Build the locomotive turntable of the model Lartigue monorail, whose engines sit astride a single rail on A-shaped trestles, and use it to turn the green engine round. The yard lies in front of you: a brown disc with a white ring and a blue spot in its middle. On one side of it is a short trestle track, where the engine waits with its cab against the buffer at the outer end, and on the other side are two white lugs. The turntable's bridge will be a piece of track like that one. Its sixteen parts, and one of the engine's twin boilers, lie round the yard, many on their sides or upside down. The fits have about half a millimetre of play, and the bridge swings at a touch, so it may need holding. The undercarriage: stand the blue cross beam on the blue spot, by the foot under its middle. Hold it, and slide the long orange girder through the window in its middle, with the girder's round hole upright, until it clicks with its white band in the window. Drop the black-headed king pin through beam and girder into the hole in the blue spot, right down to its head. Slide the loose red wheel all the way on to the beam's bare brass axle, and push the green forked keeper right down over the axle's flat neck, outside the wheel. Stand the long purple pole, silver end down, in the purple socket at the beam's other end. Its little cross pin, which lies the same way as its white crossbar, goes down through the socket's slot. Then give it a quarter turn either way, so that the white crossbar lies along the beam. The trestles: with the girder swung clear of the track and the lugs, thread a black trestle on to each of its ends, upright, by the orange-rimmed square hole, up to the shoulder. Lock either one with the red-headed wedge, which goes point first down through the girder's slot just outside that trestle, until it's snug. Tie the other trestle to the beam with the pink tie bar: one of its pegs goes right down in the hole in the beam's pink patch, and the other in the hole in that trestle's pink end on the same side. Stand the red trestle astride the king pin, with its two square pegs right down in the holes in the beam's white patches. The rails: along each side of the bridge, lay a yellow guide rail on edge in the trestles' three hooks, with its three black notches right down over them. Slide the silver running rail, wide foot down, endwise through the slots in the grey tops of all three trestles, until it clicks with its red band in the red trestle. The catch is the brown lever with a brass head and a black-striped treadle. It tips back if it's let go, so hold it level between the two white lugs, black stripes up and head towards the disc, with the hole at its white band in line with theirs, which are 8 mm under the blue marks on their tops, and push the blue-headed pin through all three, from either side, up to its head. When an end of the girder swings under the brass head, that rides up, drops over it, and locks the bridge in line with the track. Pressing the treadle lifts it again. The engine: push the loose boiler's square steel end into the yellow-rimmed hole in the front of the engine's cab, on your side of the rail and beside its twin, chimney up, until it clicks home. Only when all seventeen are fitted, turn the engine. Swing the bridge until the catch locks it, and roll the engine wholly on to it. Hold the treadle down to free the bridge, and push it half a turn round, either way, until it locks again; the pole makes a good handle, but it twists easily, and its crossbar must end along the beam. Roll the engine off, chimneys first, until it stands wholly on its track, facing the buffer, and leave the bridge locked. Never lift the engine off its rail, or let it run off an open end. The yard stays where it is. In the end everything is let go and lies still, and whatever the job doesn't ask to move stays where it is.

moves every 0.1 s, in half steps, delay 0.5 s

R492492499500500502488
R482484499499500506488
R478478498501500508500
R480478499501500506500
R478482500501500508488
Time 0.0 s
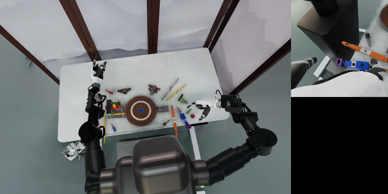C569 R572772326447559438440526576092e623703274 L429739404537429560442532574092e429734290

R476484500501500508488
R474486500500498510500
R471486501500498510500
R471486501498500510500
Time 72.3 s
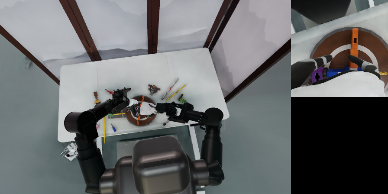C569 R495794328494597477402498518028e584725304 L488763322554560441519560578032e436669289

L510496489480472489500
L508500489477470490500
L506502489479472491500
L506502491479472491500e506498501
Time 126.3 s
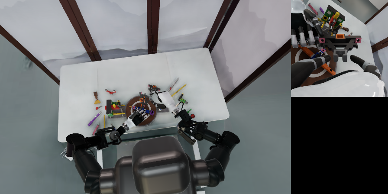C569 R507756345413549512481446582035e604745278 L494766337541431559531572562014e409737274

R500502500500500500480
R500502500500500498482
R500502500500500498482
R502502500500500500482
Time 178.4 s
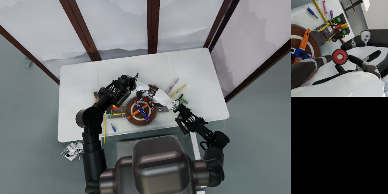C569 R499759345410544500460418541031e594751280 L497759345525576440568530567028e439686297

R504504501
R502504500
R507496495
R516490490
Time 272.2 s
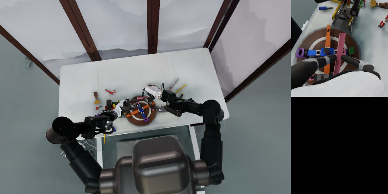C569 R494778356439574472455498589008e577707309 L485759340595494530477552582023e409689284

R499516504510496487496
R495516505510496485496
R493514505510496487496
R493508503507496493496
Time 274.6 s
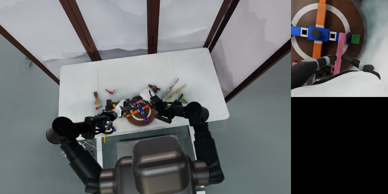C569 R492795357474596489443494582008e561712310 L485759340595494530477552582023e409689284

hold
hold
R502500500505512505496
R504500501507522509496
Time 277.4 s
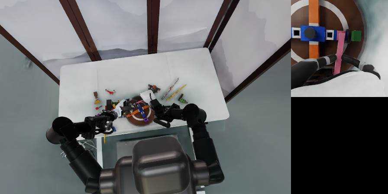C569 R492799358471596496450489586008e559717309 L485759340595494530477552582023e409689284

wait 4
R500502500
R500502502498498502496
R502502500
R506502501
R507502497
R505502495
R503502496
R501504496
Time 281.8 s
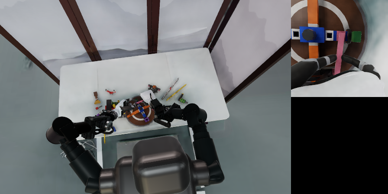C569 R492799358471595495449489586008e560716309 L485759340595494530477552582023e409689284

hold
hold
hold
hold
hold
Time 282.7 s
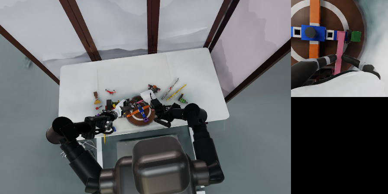C569 R492798358470595495450489586008e560716309 L485759340595494530477552582023e409689284

R503508496
R499510494
R499512494
R499512496
R499510496
R501508496
R501508494
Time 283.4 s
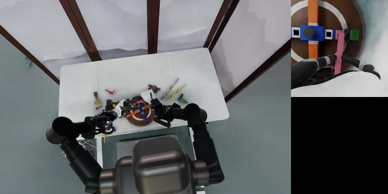C569 R492798358469595495452489587008e560716309 L485759340595494530477552582023e409689284

R501508494
R501508494
R501506494
R501506494
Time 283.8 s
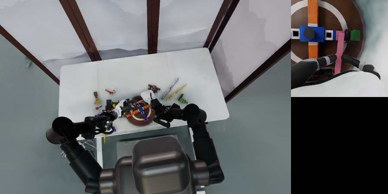C569 R492799358469595495452489587008e560717309 L485759340595494530477552582023e409689284

R501506496
R501506496
R501506494
R501504494
R501504496
R501504496
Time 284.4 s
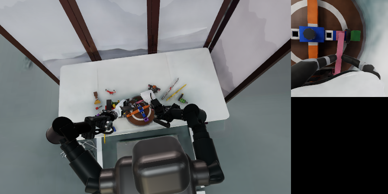C569 R492799358469595495452489587008e560717309 L485759340595494530477552582023e409689284

R502502498
R502502498
hold
hold
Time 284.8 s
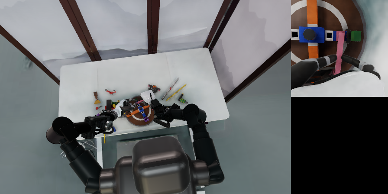C569 R492799358469595495452489587008e560717309 L485759340595494530477552582023e409689284

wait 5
R500494498
R500486500
R500488500
R500492502
R499494504
R499494504
R500494502
R500494502
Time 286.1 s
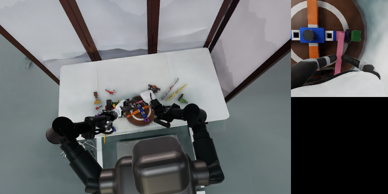C569 R492799358470595495452490587008e560717309 L485759340595494530477552582023e409689284

R498496502
R498498502
hold
hold
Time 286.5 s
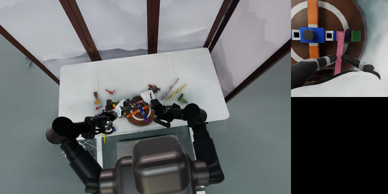C569 R492798358470595494452490587008e560716309 L485759340595494530477552582023e409689284

hold
hold
hold
hold
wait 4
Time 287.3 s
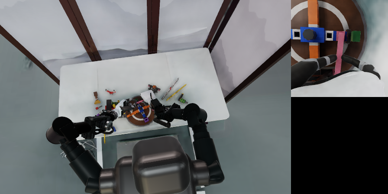C569 R492798358470595494452490587008e560716309 L485759340595494530477552582024e409689284

hold
R502500502500504500496
R502502502500506502496
R500506502
R502510500
R503510496
R503510496
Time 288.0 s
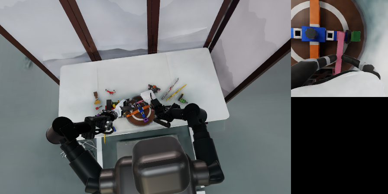C569 R492798358470595495452490587008e560716309 L485759340595494530477552582024e409689284

R502508498
R502506498
R502506498
R503506496
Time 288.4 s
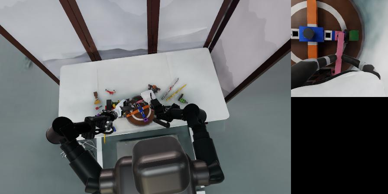C569 R492799358468595495454489588008e560717309 L485759340595494530477552582024e409689284

R505506497
R505506497
R505506497
R503506496
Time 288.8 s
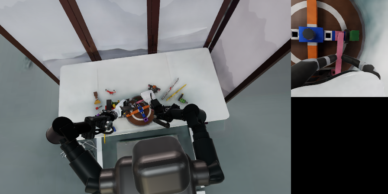C569 R492799358468595496454489588008e560718309 L485759340595494530477552582024e409689284

R503504496
R502504498
hold
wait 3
R500492500
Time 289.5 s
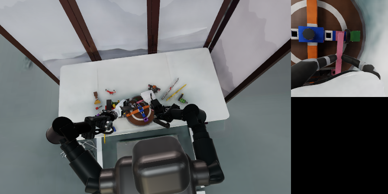C569 R492799358468595496454489588008e560718309 L485759340595494530477552582024e409689284

R500484500
R498486500
R498490502
R497492504
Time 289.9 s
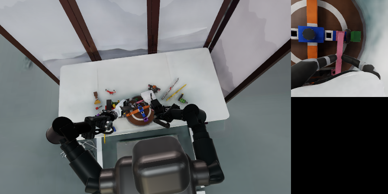C569 R492800358468595496454489588008e560718309 L485759340595494530477552582024e409689284

R497492504
R497494504
R497494504
R497494504
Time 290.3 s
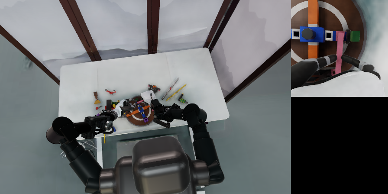C569 R493799358469595495454490588008e560717309 L485759340595494530477552582024e409689284

R497494504
R499496504
R499496504
R500498502
hold
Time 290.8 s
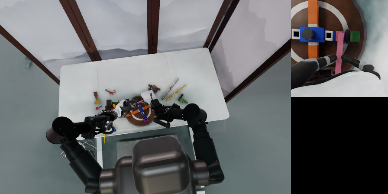C569 R493798358469595495454490588008e560717309 L485759340595494530477552582024e409689284

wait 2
R504500499500504500496
R505500497500506502496
R503502492500506502496
R503504494
R501508494
R501510496
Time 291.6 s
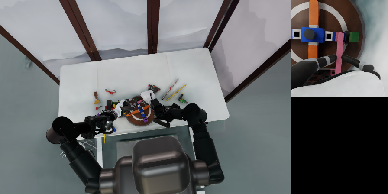C569 R493798358469595495455489589008e560716309 L485759340595494530477552582024e409689284

R501510496
R497510495
R497512495
R499510494
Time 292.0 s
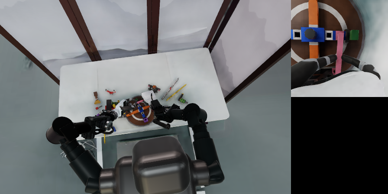C569 R493798358468595497458489590008e560716309 L485759340595494530477552582024e409689284

R499506494
R499506496
R501506496
R501506494
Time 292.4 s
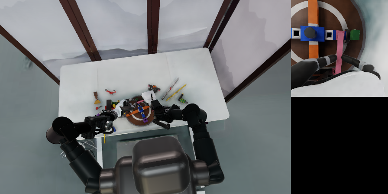C569 R493799358467594497458489590008e560717309 L485759340595494530477552582024e409689284

R501506496
R501506496
R501504496
R501504496
R501504496
R501504496
R501504496
R501504496
R501504496
R501504496
R500498498
R500492500
R500488500
R500486502
R497486508
R494486511
R493484521
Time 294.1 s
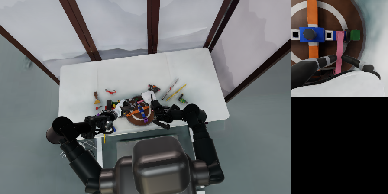C569 R493799358467594497458489590008e560718309 L485759340595494530477552582024e409689284

R486482526
R490474523506498503496
R496464513508496501496
R500470512
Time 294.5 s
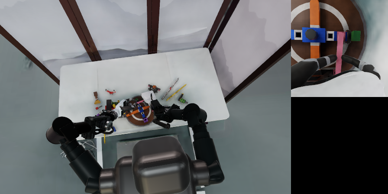C569 R493798357468595495458490590008e560716309 L485759340595494530477552582024e409689284

R504470511506498501496
R507466505506496501496
R511462508508496499496e509460506
R511460510508496499496e508458503
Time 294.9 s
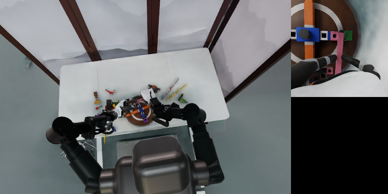C569 R492796360468595496457489589008e559716309 L485759340595494530477552582024e409689284

R503458507508494501496
R507462505508494501496
R512462504508494499496
R512460504508494499496
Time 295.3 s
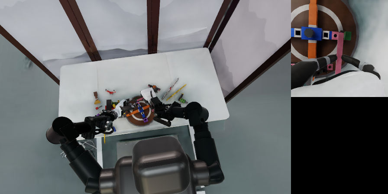C569 R493792360469595497454487588008e561712310 L485759340595494530477552582024e409689284

R511460506510494500496
R511462506510494500496
R512462504508494501496
R512460504508494501496
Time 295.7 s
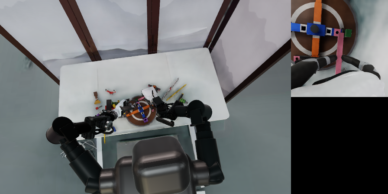C569 R495786359470595500450485585008e563706310 L485759340595494530477552582024e409689284

R509468506506496501496e505470497
R508470503506496501496e505468497
R506462501510494500496
R510462502510492500496
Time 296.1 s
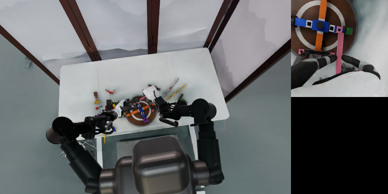C569 R497781358472596502445482582008e567701310 L485759340595494530477552582024e409689284

R512462502508492499496
R514462502508492499496
R514462502508494501496
R512462500508494501496
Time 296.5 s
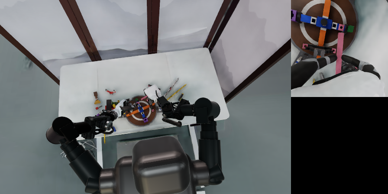C569 R500777357472596504442480579008e569695310 L485759340595494530477552582024e409689284

R506472503508496501496
R508472503508494501496
R514470500506492499496
R516464501508494499496
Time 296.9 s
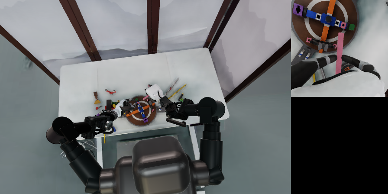C569 R503771356474596507437478574008e572691309 L485759340595494530477552582024e409689284

R516464501508494499496
R514466498508492499496
R516466499508492499496
R514466500508492499496
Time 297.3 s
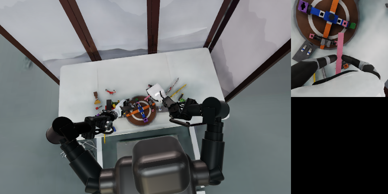C569 R505768355474596509433476570008e575687307 L485759340595494530477552582024e409689284

R520474501506494501496
R524484500502496500496e538498488
R526486500500496500496e541502486
R530492501500496500496
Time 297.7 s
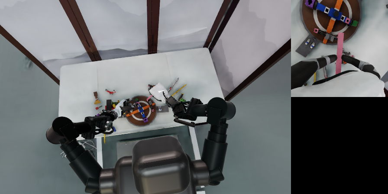C569 R509763354476596511429474565008e580683305 L485759340595494530477552582024e409689284

R530492501500496500496
R528492501500496500496
R517500505498502500496
R507512509496506501496
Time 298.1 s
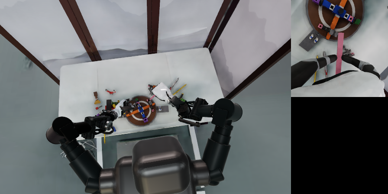C569 R513760353477596512425474561008e585681303 L485759340595494530477552582024e409689284

R502520511493506503496
R501522508493504503496e505524507
R499522508493504503496
R505526507491506503496
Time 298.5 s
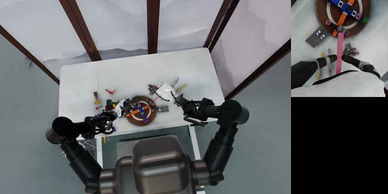C569 R519761352478597509423476560008e590681301 L485759340595494530477552582024e409689284

R501522506493506503496
R497520508495506503496
R494522509493506503496
R494522511493506503496
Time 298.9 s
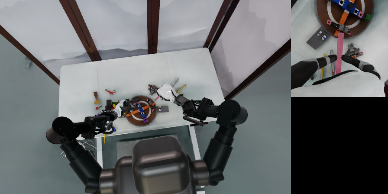C569 R520765353477597505426479564008e590685302 L485759340595494530477552582024e409689284

R492522511495504503496
R492524509495504503496
R492524509493506503496
R492522509493506503496
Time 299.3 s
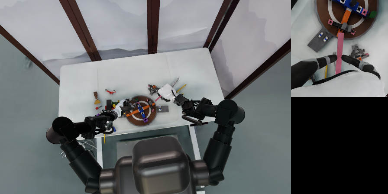C569 R521771354476597501429482568008e590689304 L485759340595494530477552582024e409689284

R493514507
R493514507498504502496
R492518511495506503496
R492522511495506503496
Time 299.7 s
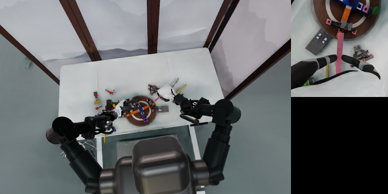C569 R521777356475597497432485572008e588693305 L485759340595494530477552582024e409689284

R492524509495504503496
R490524509495504503496
R490524511495506503496
R491514507
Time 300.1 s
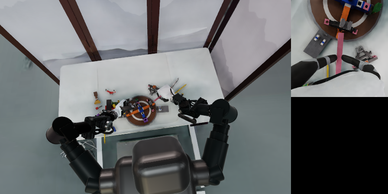C569 R520782357474596494435487575008e586696307 L485759340595494530477552582024e409689284

R491514507498502502496
R492518509498504502496
R491520507497504504496
R491518507497504504496
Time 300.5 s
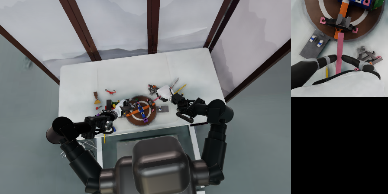C569 R520787359472596491439489578008e584701308 L485759340595494530477552582024e409689284

R492516509498504502496
R491514507
R491506505500502502496
R493504503
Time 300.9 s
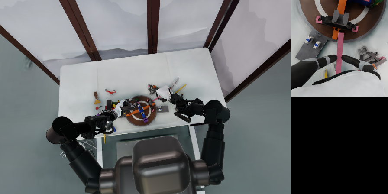C569 R519792360472595490441491580008e582705308 L485759340595494530477552582024e409689284

R495506505500502502496
R493508505
R493506505
R493504503500502502496
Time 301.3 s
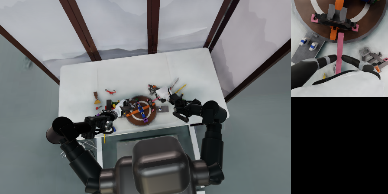C569 R518796361471595488443493582008e580708309 L485759340595494530477552582024e409689284

R493504505
R493502505
R495502503
R495502505500500502496
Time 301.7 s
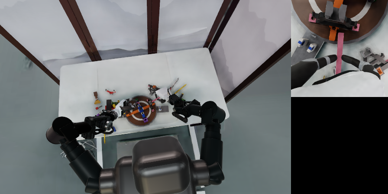C569 R518799361471595488443493582008e579710309 L485759340595494530477552582024e409689284

R495500505
R495500503
R496500501
R496500501
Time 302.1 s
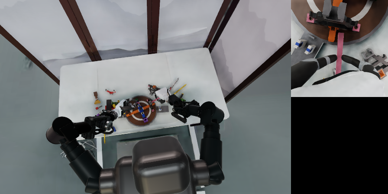C569 R517800361471595487444494583008e578712309 L485759340595494530477552582024e409689284

R496500501
R498500502
R498502502
R498502502
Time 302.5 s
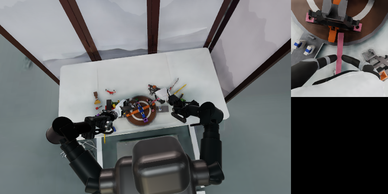C569 R517802360470595486444495583008e578713309 L485759340595494530477552582024e409689284

R497498504
R497496506
R497494506
R497494506
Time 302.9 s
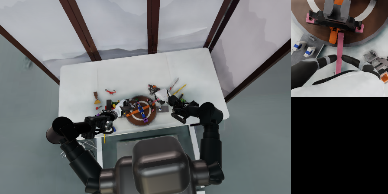C569 R517803360470594486444494583008e578714309 L485759340595494530477552582024e409689284

R499494506
R499494504
R499496504
R499496504
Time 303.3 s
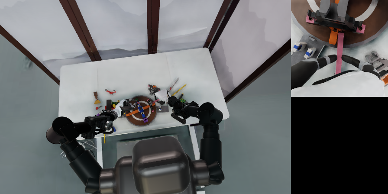C569 R517804359470594486444494583008e578714309 L485759340595494530477552582024e409689284

R499496504
hold
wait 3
R499500496500504500496
R499500494502506500496
